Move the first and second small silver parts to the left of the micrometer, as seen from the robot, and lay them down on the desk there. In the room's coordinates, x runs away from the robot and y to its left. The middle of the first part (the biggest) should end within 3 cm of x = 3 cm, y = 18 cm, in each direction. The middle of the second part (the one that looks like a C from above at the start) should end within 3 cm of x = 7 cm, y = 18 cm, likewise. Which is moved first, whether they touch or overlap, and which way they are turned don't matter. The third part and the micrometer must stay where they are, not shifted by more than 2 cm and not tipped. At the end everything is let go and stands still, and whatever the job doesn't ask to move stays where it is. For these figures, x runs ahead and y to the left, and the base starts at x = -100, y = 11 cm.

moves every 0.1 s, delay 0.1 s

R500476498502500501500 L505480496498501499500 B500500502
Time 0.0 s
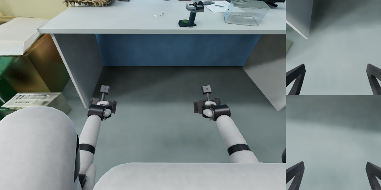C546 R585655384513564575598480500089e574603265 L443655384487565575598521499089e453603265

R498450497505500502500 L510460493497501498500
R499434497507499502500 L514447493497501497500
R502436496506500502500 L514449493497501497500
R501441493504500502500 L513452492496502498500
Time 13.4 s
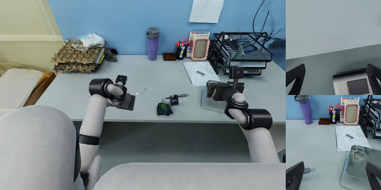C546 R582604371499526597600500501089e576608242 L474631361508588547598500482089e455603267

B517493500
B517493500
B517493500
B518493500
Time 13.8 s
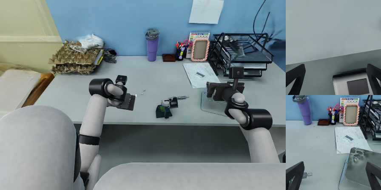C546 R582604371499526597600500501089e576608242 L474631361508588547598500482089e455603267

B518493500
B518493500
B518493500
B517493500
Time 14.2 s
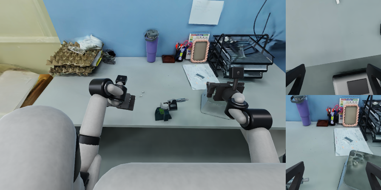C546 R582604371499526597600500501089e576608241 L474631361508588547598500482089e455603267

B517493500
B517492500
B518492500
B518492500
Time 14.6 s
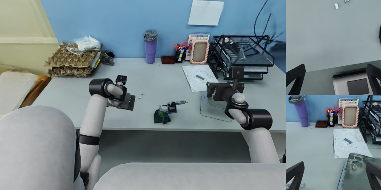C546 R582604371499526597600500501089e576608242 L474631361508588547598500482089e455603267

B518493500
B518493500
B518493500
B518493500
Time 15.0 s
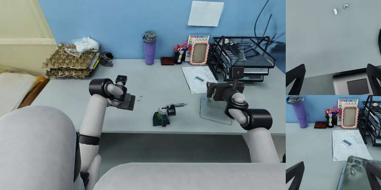C546 R582604371499526597600500501089e576608242 L474631361508588547598500482089e455603267

B518493500
B517493500
B517493500
B517493500
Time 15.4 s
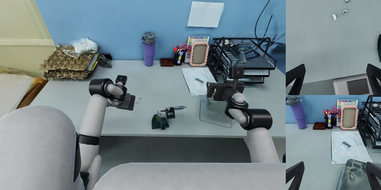C546 R582604371499526597600500501089e576608242 L474631361508588547598500482089e455603267

B518493500
B518493500
B518493500
B518493500
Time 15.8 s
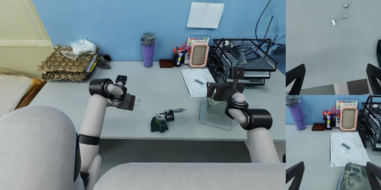C546 R582604371499526597600500501089e576608241 L474631361508588547598500482089e455603267

B517492500
B517492500
B517492500
B518493500
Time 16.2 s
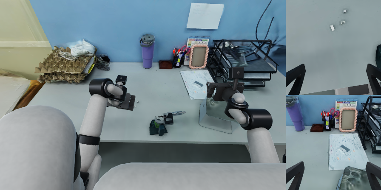C546 R582604371499526597600500501089e576608242 L474631361508588547598500482089e455603267

B518493500
B518493500
B518493500
B518493500
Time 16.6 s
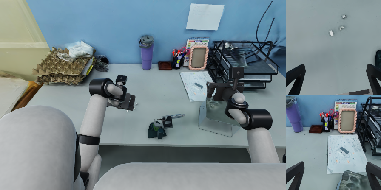C546 R582604371499526597600500501089e576608242 L474631361508588547598500482089e455603267

B518493500
B518493500
B517493500
B517493500
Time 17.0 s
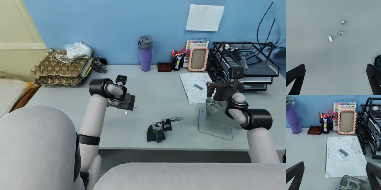C546 R582604371499526597600500501089e576608241 L474631361508588547598500482089e455603267

B517493500
B513494500
B509496500
hold
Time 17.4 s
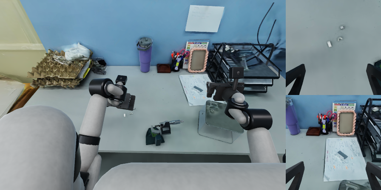C546 R582604371499526597600500501089e576608241 L474631361508588547598500482089e455603267

hold
hold
hold
L499514505496495500460
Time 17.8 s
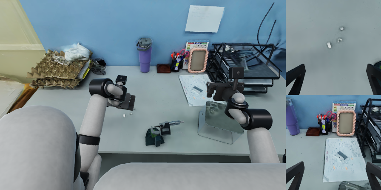C546 R582604371499526597600500501089e576608242 L474631361508588547598500482089e456603267

L498528510493491500460
L498528510493492500460
L498523512494492500474
L496525515493490500490
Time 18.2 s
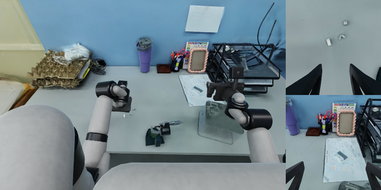C546 R582604371499526597600500501089e576608242 L473642364504592539600499493032e463603271

L499523511494492500500
L500522509494493500500e524494515
L498521511494492500500e526491517
L502521510494492498500
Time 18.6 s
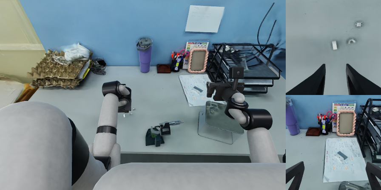C546 R582604371499526597600500501089e576608242 L471652367498595531600501503030e470601277

L504510507497496499500
L501507506498496500500
L498509506498496500500
L498510505497496501500
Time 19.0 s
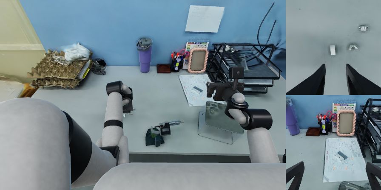C546 R582604371499526597600500501089e576608242 L472659369498597525599499511030e476598283

L498507504498497501500e515491510
L499505505498497501500e517492509
L505505504498498498500
L504505503498498499500
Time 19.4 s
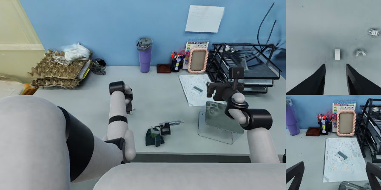C546 R582604371499526597600500501089e576608242 L472662370497598520599500515030e480595286

L498504504
L498503503499498501500
L499501502e509494505
L498498502e508496503
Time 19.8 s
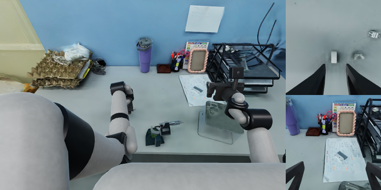C546 R582604371499526597600500501089e576608242 L471664370496598519598501518030e481593288

L503498503
L502498502
L501498502
L501498502
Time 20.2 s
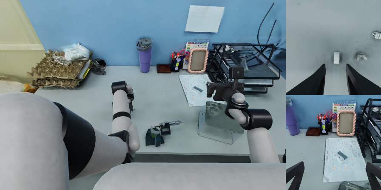C546 R582604371499526597600500501089e576608242 L471664371495598519598502518030e483592289

L500498501
hold
hold
hold
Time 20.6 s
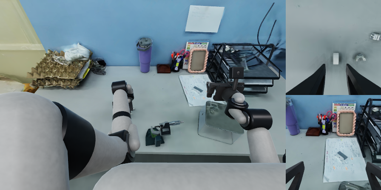C546 R582604371499526597600500501089e576608242 L471664371495598519598501518030e483592289

hold
L500504500
L500507502
L501507502
L501504503
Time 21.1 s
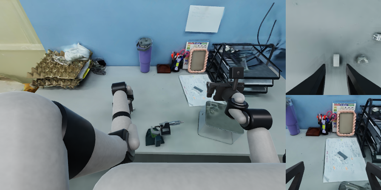C546 R582604371499526597600500501089e576608242 L471666371496598519598501518030e482592290

L500503504
L500505503
L500505502
L499502502e505496502
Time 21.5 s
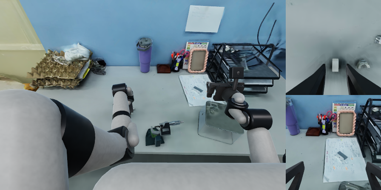C546 R582604371499526597600500501089e576608242 L471669372496598519598501518030e482590291

L499499502e506497501
hold
hold
hold
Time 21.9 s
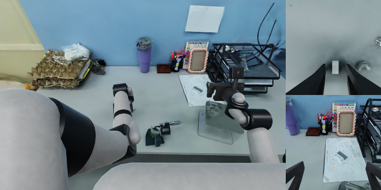C546 R582604371499526597600500501089e576608242 L471669372496598519598501518030e483589292

hold
L500499500500501500470
L500499500500501500470
L498499500500500500484
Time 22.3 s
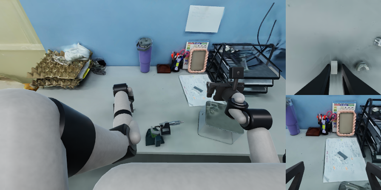C546 R582604371499526597600500501089e576608242 L471669372497598519598500518008e483589292

L499499500500500500493
L499499500500500500493
L499499500500500500493
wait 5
L498489499
L495479498500501500493
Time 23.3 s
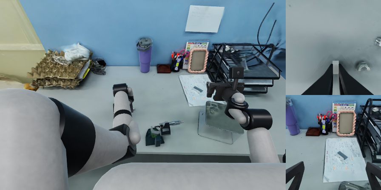C546 R582604371499526597600500501089e576608242 L471668372496598519598500517008e482590291

L488477497501502500493
L484486492500503500493
L479497486
L480502486499502499493
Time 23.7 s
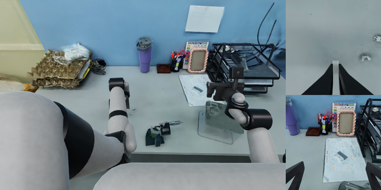C546 R582604371499526597600500501089e576608242 L465660371496598520599501514008e478593288

L483506489500503499493
L485509491
L490509493499502500493
L496509496
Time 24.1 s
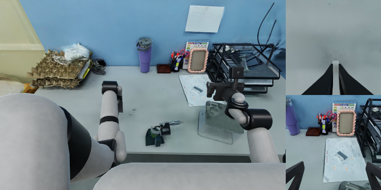C546 R582604371499526597600500501089e576608242 L458663367496598519599502512008e473596285

L500508499
L501509498
L501508498
L500508498
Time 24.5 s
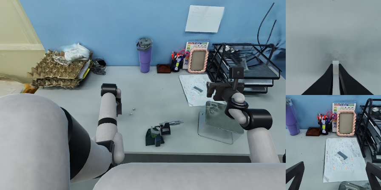C546 R582604371499526597600500501089e576608242 L457665367496598520599502510008e471596284

L500509498
L500507498
L501504498
L501502499
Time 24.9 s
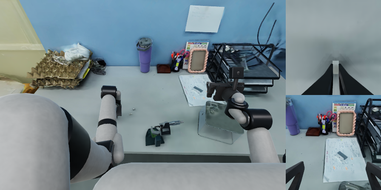C546 R582604371499526597600500501089e576608242 L457668367496598520599502510008e471596284

hold
hold
L501501499
L502501499
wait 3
L501500500500501500531
